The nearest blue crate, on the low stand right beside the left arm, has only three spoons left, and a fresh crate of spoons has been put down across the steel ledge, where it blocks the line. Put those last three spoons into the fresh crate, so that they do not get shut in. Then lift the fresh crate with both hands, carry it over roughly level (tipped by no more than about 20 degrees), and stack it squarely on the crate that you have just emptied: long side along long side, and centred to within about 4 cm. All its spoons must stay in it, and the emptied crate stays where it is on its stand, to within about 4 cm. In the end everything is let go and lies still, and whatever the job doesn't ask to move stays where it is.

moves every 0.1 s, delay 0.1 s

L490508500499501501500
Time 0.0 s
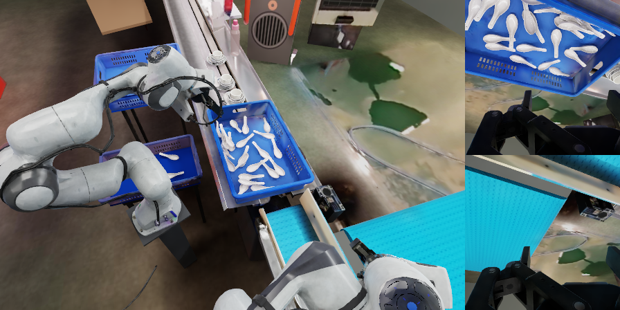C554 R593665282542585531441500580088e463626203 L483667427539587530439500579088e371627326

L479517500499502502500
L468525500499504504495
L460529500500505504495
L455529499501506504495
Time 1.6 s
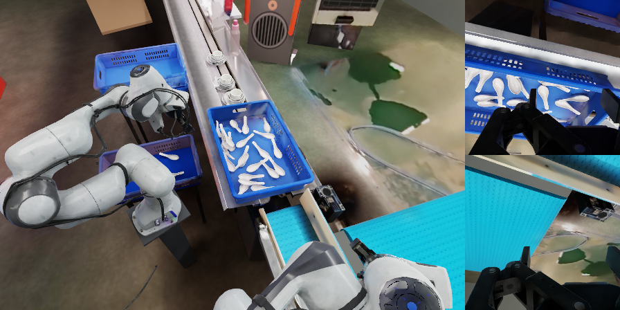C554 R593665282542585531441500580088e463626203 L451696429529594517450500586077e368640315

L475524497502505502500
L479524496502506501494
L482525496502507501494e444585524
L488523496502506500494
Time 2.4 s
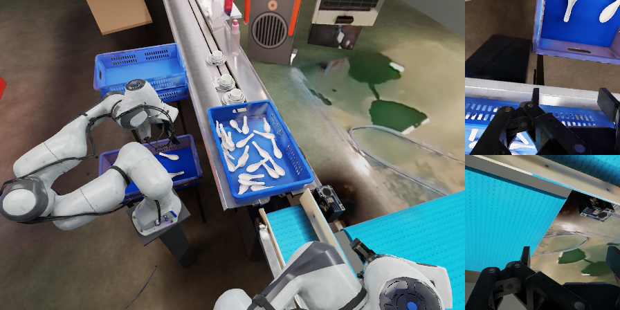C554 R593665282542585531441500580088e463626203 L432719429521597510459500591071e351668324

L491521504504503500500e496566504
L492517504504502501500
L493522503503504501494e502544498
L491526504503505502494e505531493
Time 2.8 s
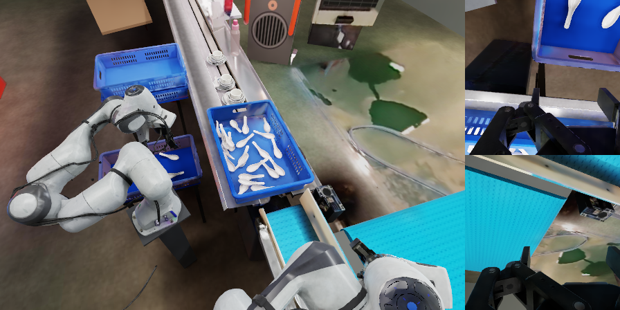C554 R593665282542585531441500580088e463626203 L429725429520598509460500592071e348680326

L490526504503505502494
L488530504503505503500
L485533505503505504500e507484485
L484538505502506504500e505467489
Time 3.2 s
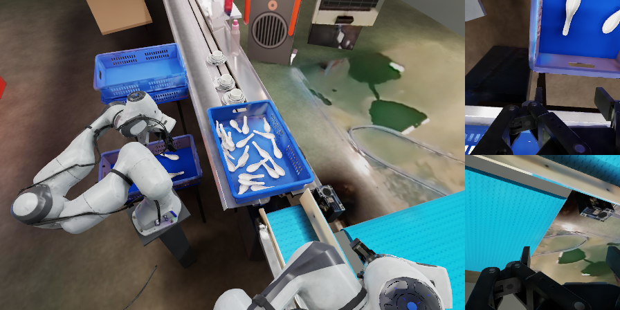C554 R593665282542585531441500580088e463626203 L426735431519598508464500593065e349684326

L483542505501506506493
L480548505500506508493
L480550505499506508494e493445520
L486537505499505506500e493451522
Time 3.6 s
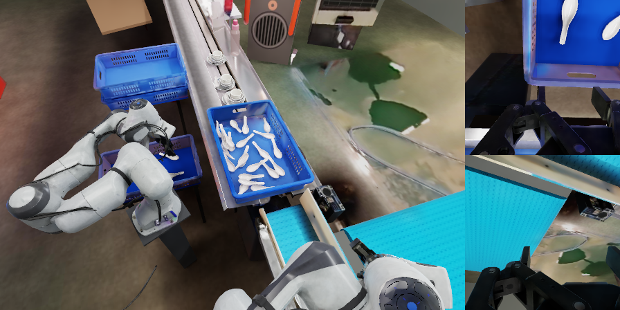C554 R593665282542585531441500580088e463626203 L422748432517598507467499595058e349678325

L487537507499506507500
L487540509500507508500
L489545511500508508500
L494535510500506506500e487488538
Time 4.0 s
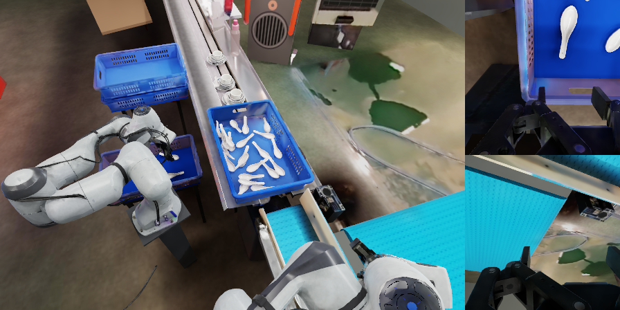C554 R593665282542585531441500580088e463626203 L418758433513599504471499596059e347670331

L496536511500505505494e487493541
L495538512501505506494
L494543512500505507494
L496534509500504505500
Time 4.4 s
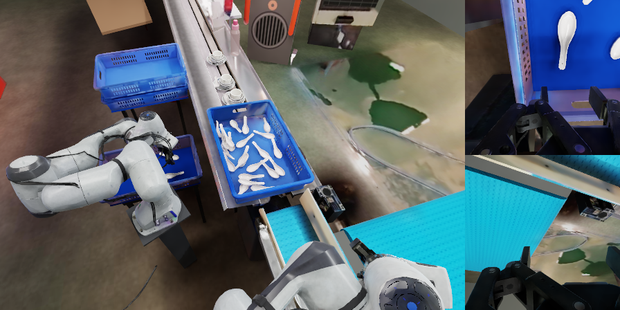C554 R593665282542585531441500580088e463626203 L417772435508600502477500597053e343670342

L498534511500503505500
L498536513501503506500
L500541513501504506500e494509545
L502544512501504505495e495513545
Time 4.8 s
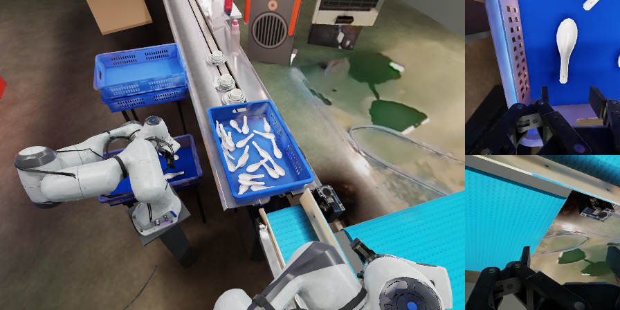C554 R593665282542585531441500580088e463626203 L415782436504600499481502598053e341672351

L504541512502503504495
L504536512502502503495
L505523511
L507519511e500512518
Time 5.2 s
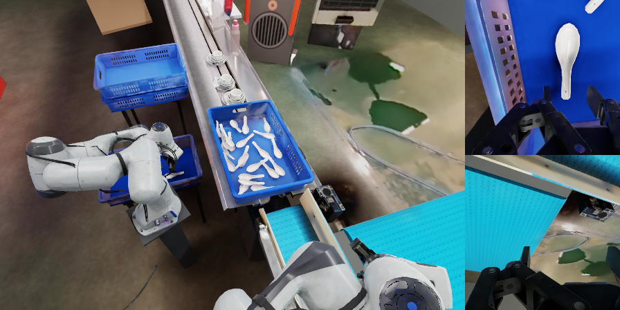C554 R593665282542585531441500580088e463626203 L414795437499600497485502599048e340675362

L508516511503499499500e500512515
L509517510503499499500
L508516509503499499500
L509513509503499499500
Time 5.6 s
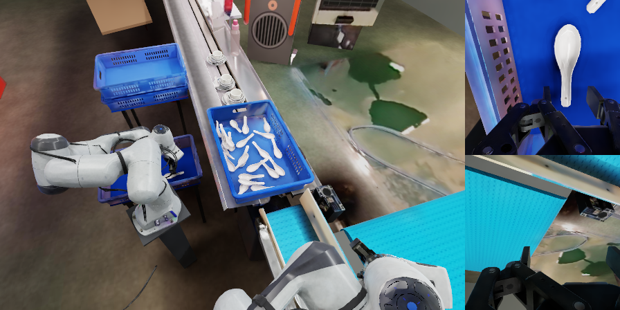C554 R593665282542585531441500580088e463626203 L414799437499600497485502599048e340676366

L510512509503499499500e500511511
L510511509503499499500e501511512
L510512509503499499500
L509511509503500499500
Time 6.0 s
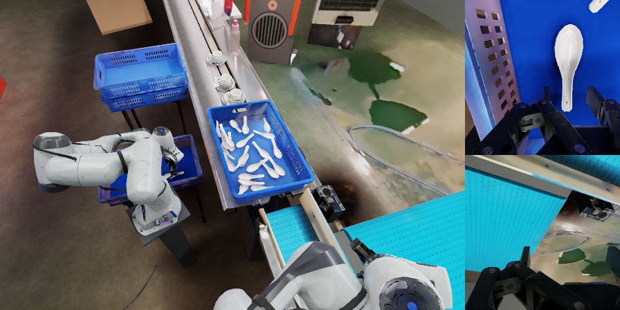C554 R593665282542585531441500580088e463626203 L414802438499600497484502599048e340676368

L509508508503500499500
L509505508503499499500
L510503508503499499500e500509505
L510503508503499499500e500509505
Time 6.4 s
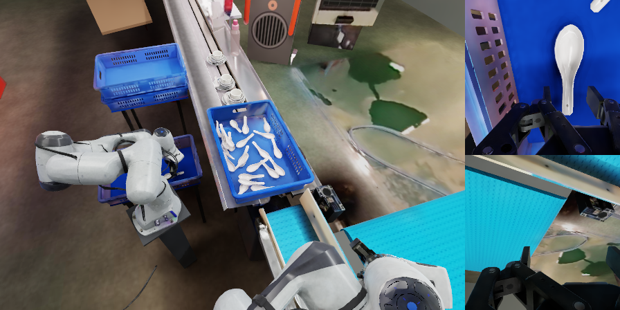C554 R593665282542585531441500580088e463626203 L414804438499600497485502599048e340677370

L510503508503499499500
L509502507
L509502507
L508502507
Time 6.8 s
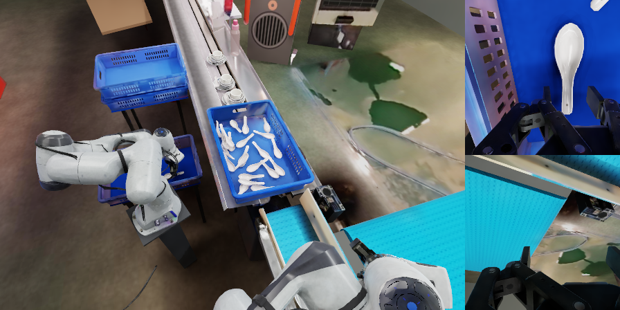C554 R593665282542585531441500580088e463626203 L414804438500600498484502599048e340677370

L508502507
L508502507
L508502507
L509502507
L508502506
L507501504
L505501504
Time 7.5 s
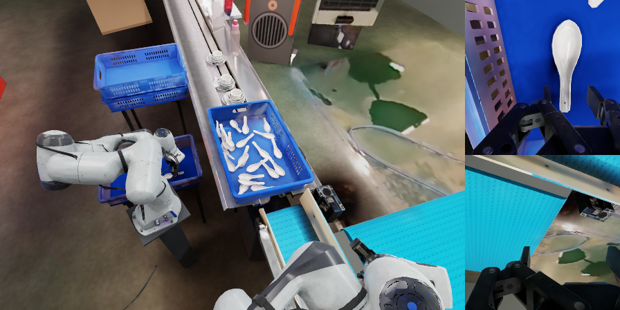C554 R593665282542585531441500580088e463626203 L415804439500600499484501599048e340677371

L504501503
L503501503
L504501503
L504501503
L504501503
L504501503
L504501503
L503501503
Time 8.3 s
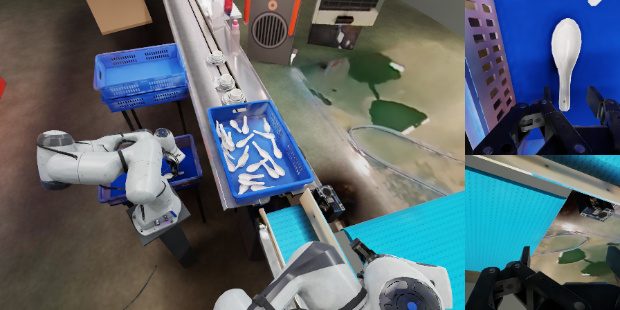C554 R593665282542585531441500580088e463626203 L415804439500600500484500599048e340678371

L502501502
hold
hold
hold
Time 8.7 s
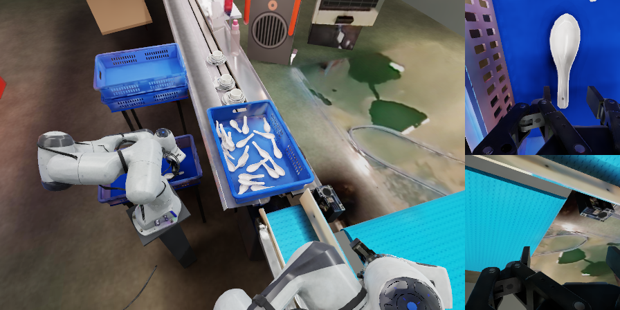C554 R593665282542585531441500580088e463626203 L416804440501600500484500599048e340679371

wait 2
L499503499
L499506499
L499507500
L500509501e501501510
L501509501500499501500e501501512
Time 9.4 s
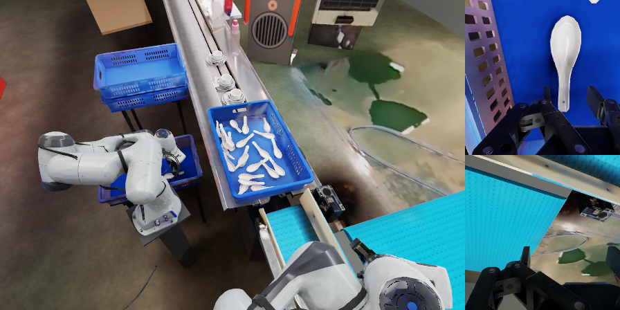C554 R593665282542585531441500580088e463626203 L416806439500600500484500599048e340679372

L501508502
L501508503
L501508503
L500508503
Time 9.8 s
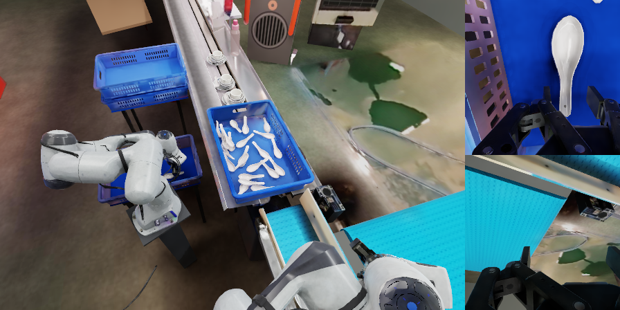C554 R593665282542585531441500580088e463626203 L416809439498600500483500599048e340680374

L500508502e501499509
L501509502e502498510
L500508502
L499508503
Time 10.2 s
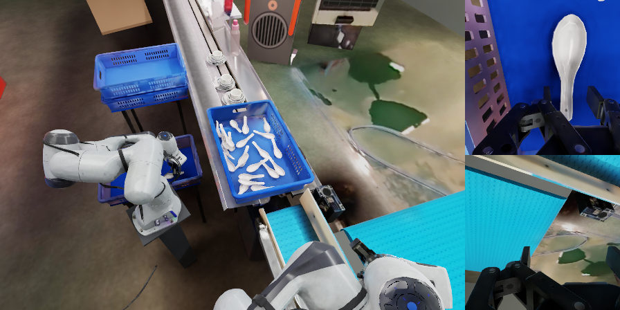C554 R593665282542585531441500580088e463626203 L416812439499600500483500599048e341681376

L499507503501499500500
L499507503
L500507503e502497511
L501508502e502497512
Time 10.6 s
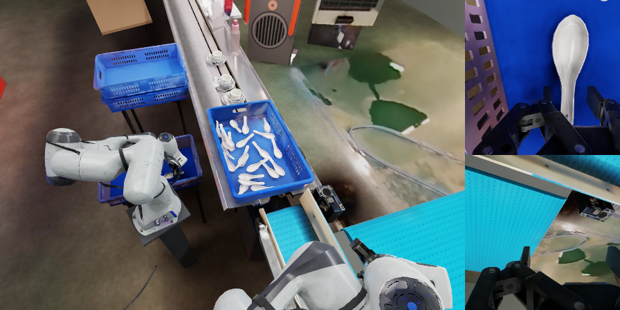C554 R593665282542585531441500580088e463626203 L416814439498600500482500598048e341682378

L500508503
L499508503
L498507503
L498506503
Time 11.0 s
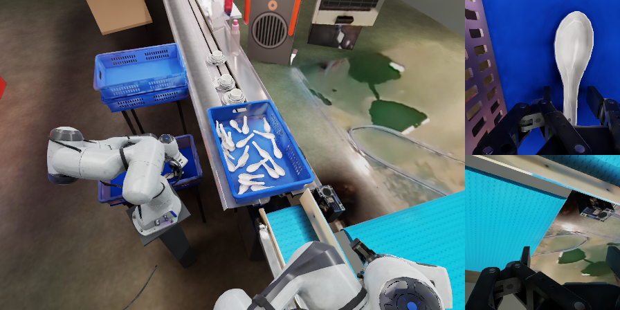C554 R593665282542585531441500580088e463626203 L416817439498600500483500598048e342682380

L499507503e502497510
L499508503e503497511
L499508503
L497510502
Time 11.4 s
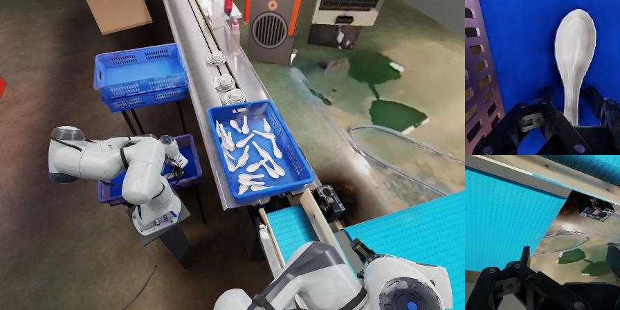C554 R593665282542585531441500580088e463626203 L416818440499600500482500598048e342683381

L500500500
hold
L500499500
L499498500
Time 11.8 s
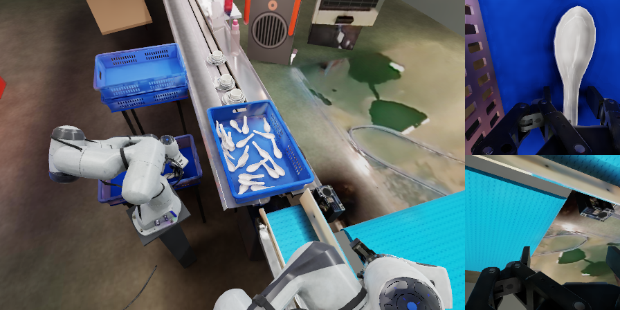C554 R593665282542585531441500580088e463626203 L417818440499600500482499598048e342683382

L497497499
L496497499
L496496499500500500460
L496495499500500500460e499493498
